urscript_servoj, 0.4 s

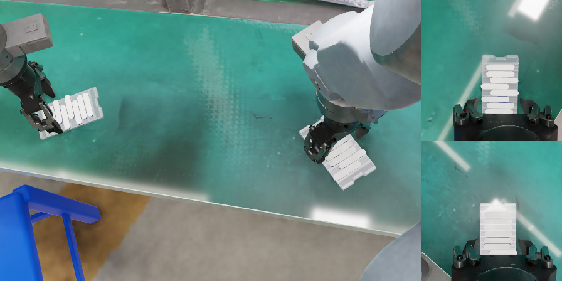R joints 56 74 -139 91 130 -27 -6, 461 -236 18, -1 1 -100, 57 -82 -1, 69. L joints 129 72 -44 -77 -88 22 31, 527 258 16, 0 1 -100, -93 -36 -1, 74. Camera 153 -201 861, 35 19 -92, 7 -98 -17
servoj([0.9772, 1.2952, -2.4301, 1.5960, 2.2643, -0.4674, -0.1120]) # right
rq_move(85) # right
servoj([2.2560, 1.2616, -0.7692, -1.3407, -1.5295, 0.3804, 0.5466]) # left
rq_move(73) # left

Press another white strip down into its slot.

servoj([0.9902, 1.2800, -2.4438, 1.6288, 2.2552, -0.4495, -0.1038]) # right
rq_move(68) # right
servoj([2.2573, 1.2615, -0.7716, -1.3406, -1.5339, 0.3817, 0.5460]) # left
rq_move(72) # left
